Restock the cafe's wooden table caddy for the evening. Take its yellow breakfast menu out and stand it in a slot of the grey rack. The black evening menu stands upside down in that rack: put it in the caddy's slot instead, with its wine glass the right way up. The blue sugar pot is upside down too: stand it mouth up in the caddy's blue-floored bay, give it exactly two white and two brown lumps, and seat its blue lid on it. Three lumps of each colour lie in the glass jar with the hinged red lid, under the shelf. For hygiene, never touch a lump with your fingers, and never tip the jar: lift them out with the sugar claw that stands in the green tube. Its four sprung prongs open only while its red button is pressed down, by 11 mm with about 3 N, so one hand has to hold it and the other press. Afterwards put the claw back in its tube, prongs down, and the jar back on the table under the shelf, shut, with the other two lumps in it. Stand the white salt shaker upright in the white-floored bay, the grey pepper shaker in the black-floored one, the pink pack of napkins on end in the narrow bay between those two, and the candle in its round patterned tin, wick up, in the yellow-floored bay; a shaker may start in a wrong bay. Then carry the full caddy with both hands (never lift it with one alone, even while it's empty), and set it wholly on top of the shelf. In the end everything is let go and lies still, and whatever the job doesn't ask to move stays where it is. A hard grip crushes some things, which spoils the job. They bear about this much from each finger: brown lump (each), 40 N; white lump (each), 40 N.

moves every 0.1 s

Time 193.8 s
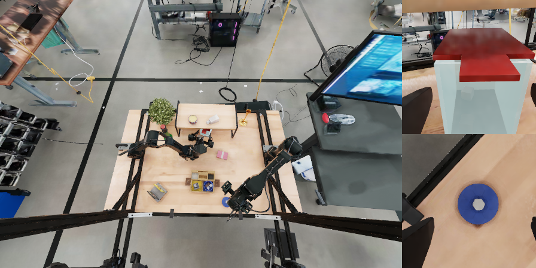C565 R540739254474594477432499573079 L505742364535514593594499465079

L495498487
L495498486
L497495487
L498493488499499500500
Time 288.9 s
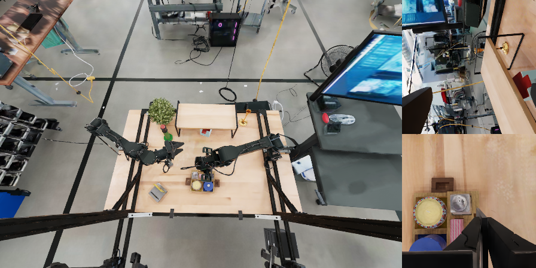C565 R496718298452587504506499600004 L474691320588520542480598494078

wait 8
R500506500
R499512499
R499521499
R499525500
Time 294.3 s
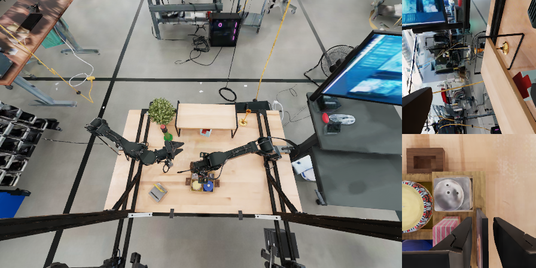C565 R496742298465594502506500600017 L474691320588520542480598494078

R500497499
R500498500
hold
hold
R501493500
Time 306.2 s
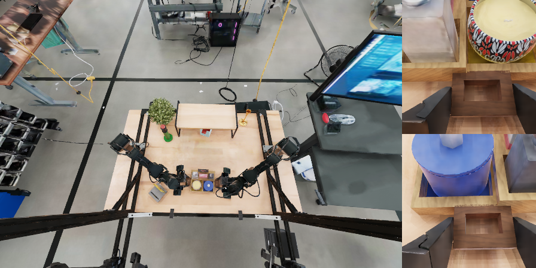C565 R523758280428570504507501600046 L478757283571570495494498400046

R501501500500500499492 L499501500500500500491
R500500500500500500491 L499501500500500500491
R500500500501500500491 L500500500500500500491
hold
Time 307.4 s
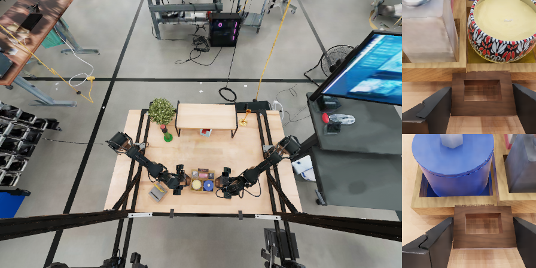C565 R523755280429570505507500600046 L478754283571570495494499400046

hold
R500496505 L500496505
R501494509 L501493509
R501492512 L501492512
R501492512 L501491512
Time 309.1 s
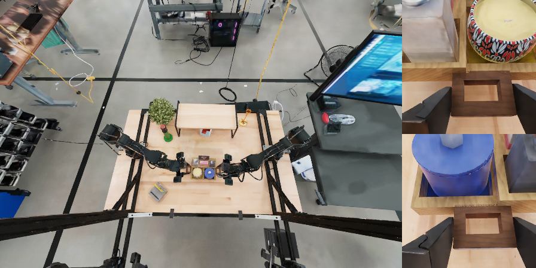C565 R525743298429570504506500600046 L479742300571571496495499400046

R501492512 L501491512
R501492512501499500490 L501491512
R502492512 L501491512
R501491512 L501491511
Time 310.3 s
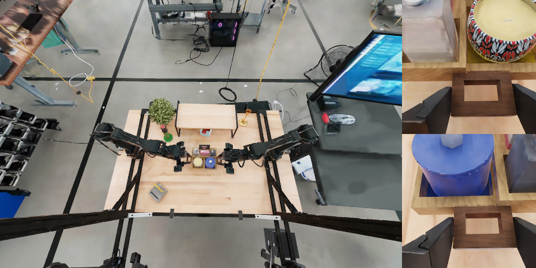C565 R526733312429570504505500600046 L480732314571571497496499400046

R501491512 L501491512
R501490512 L501491512
R500490512 L500491511
R501491512500499500490 L500490511
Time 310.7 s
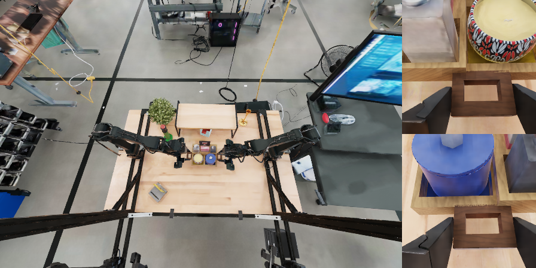C565 R526730316429570504505500600046 L480730318571571497496499400046

R501491512 L501491512
R501491512 L501491512
R500491512 L501491511
R500491512 L500491511
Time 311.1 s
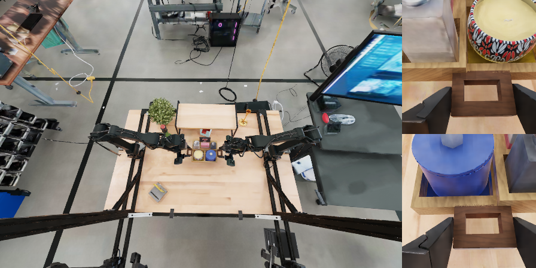C565 R526727321429570503505500600046 L481726323571571497496499400046

R501491512 L501490512
R501490512 L501490512
R501490512 L501490512
R500491511 L500491511
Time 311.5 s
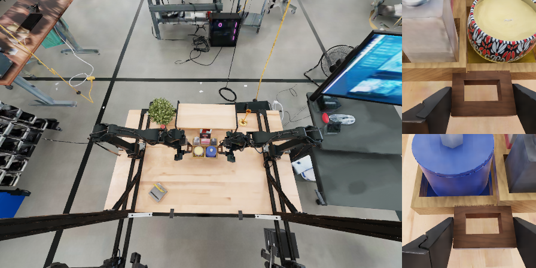C565 R527723326429570503504501600046 L481723328570571496496498400046

R500491512 L501490511501499499490
R501490512 L501490512
R501489513501499501490 L501490512
R501491512 L501490512
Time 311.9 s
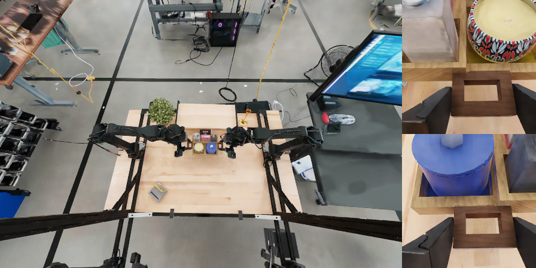C565 R527721331429570503504500600046 L481720332571571497497499400046

R500491513 L501490511
R500491512 L501491512
R500492513 L501493513
R501494513 L501494514
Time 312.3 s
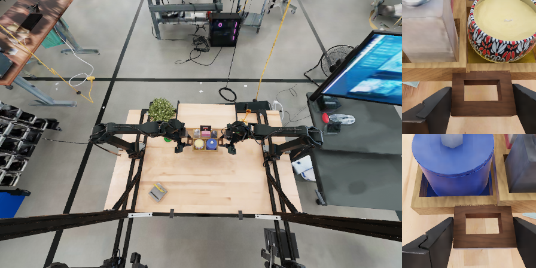C565 R527717336429570503504500600046 L482717338571571497497499400046

R501495515 L501495513
R500497514 L501497514
R500498515 L501498514
R501499515 L501498515
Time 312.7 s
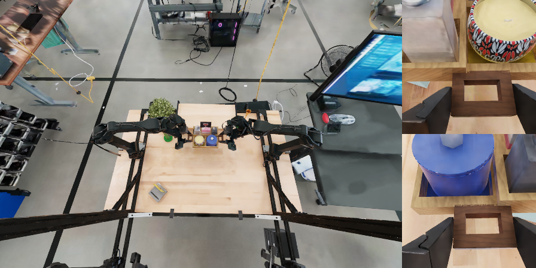C565 R528717342428570502504500600046 L482716343571570497497499400046

R501498515 L501498515
R500498514 L501499514
R500498514 L502498514
R501499515 L501499515
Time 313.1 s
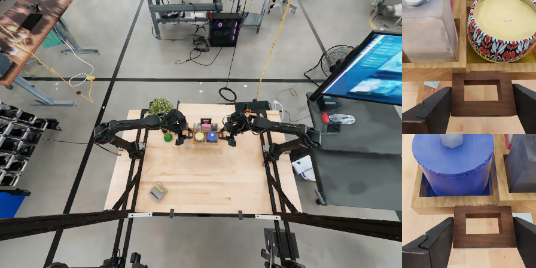C565 R528717347429570502504501600046 L483716349571570497497498400046

R501499516 L501499515
R500499515 L501498514
R501499515 L501499514
R501499514 L501499515
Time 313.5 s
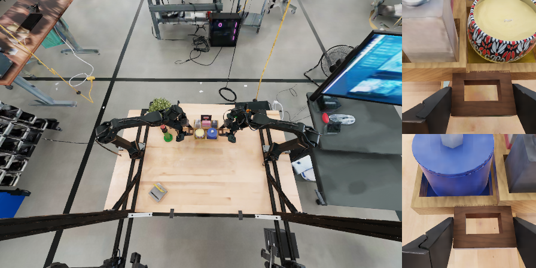C565 R528717353429570502504501600046 L483716355571570497497498400046

R501499515 L501498515501500500490
R501498515 L501499515
R501499515 L502499514
R501498516 L501498515
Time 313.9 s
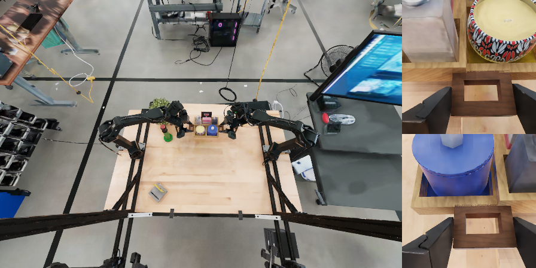C565 R529717359429570502503501600046 L483716360571571497497498400046

R500499516 L501499515
R500499515501500500490 L501499515
R501499515 L501499514
R501499515 L501499515
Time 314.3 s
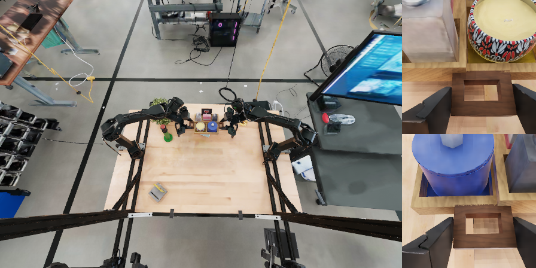C565 R529717365429570502503501600046 L484716366571571497497498400046

R501498516 L501498515
R501499515 L501498515
R500498515 L501499514
R500498515 L501498515
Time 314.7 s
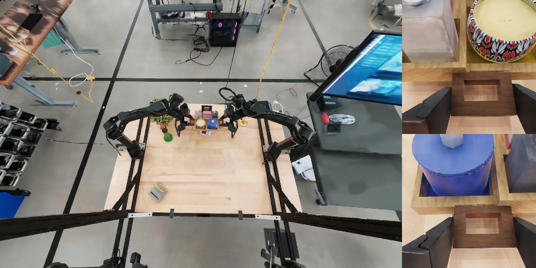C565 R530717370429570502503501600046 L484716372571571497497498400046

R501498515 L501498515
R501499515 L501498514
R500499509 L501498509
R500498508 L501499508501500500490
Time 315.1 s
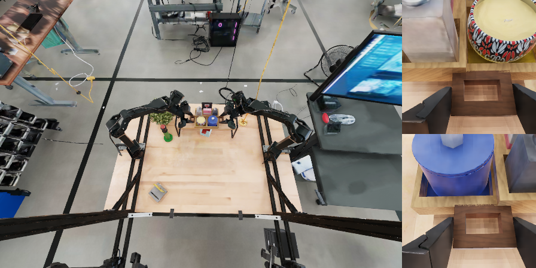C565 R530717375429570502503501600046 L485716376571571497497498400046

R500498510 L501498509
R500498510 L501498509
R500499509 L500499509
R500499509 L501499508
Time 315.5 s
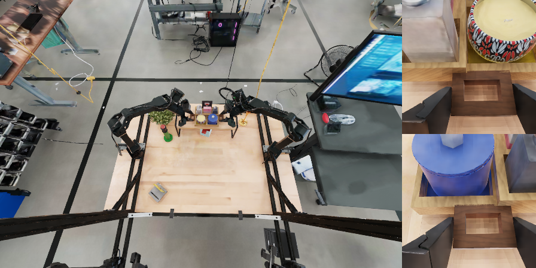C565 R530717378429570502503501600046 L485716380571571497497498400046

R500498509 L501499508
R500498507 L501499507
R500499506 L500500506
R500501506 L500501505
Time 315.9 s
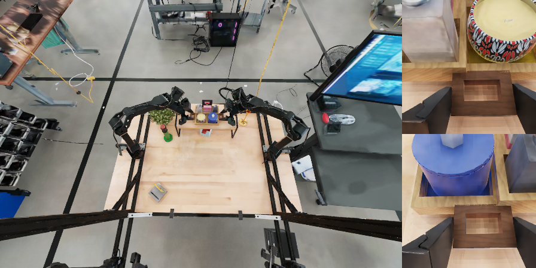C565 R530717381429570502503501600046 L485716382571571497497498400046

R500501505 L500502505
R500501505 L501501505
R500501505 L500500505
R500501504 L500502503
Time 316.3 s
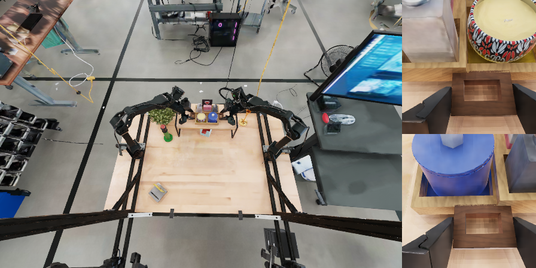C565 R531718382429570502503501600046 L485718384571571497497498400046

R500502502 L501502502
R500504502 L501503502
R500504502 L500504502
R500503502 L500503502
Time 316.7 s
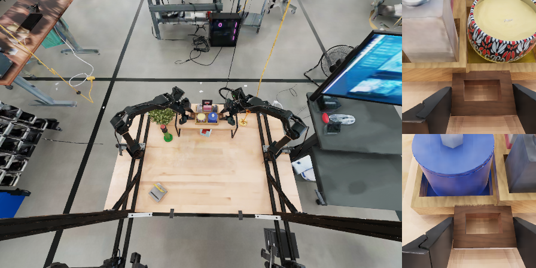C565 R531720383429570502503501600046 L485719384571571497497498400046

R500502502 L500502501
R500503502 L500503501
R500504501 L500504501
R500503501 L500503501
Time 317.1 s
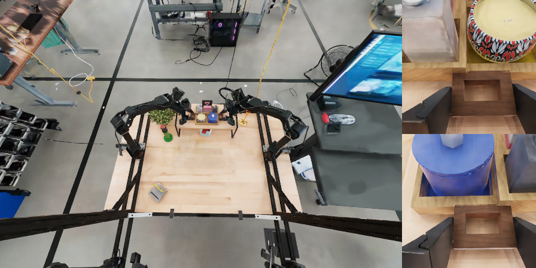C565 R531721383429570502503501600046 L485720384571571497497498400046

hold
hold
hold
hold
R499500501501500500522 L500500500501500500521
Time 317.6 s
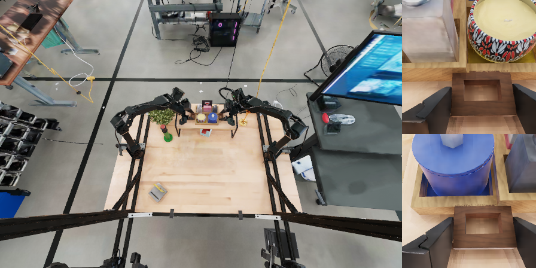C565 R531721383428570502503500600048 L485720384571570497497499400048

R500501501501500500522 L500500500500500500521
R500501500500500500516 L500500500500500500516
hold
hold
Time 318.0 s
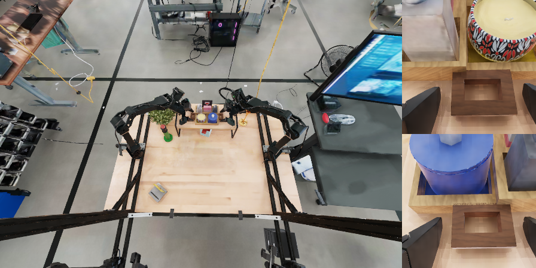C565 R531722383429570502503500600066 L485721384571570497497499400065

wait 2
R502495499 L498495500
R505489500 L495490500
R507487499 L493488500
R507488500 L493488500
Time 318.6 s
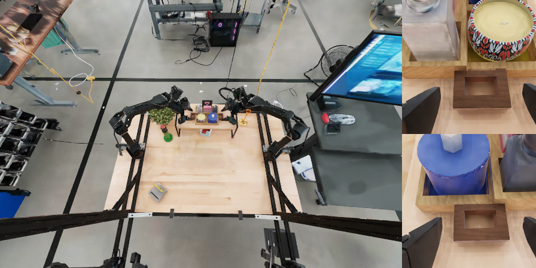C565 R533718383428570502504500600066 L483717385571571497498499400065

R507488500 L493487500
R507488500 L493487500
R507488499 L493488500
R507488499 L493487500
